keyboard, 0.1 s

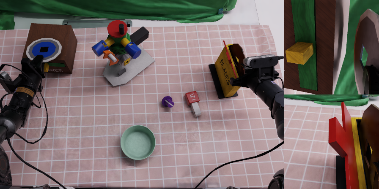R 336 734 390, -14 57 81, 98 0 17, 3. L -336 756 425, 7 25 97, 1 -97 25, 3. Camera 912, 1 93 37, 100 -1 0

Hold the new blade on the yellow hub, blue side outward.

R> x3 L> x3
